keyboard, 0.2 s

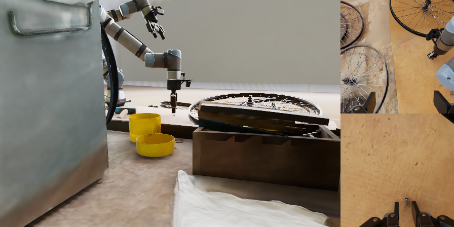R 17 223 1299, -2 100 -4, -8 -4 -100, 23. L -63 -199 1609, 42 87 -26, -53 0 -85, 88. Camera 251, 0 18 98, 100 1 0

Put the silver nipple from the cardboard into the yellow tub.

R> f4
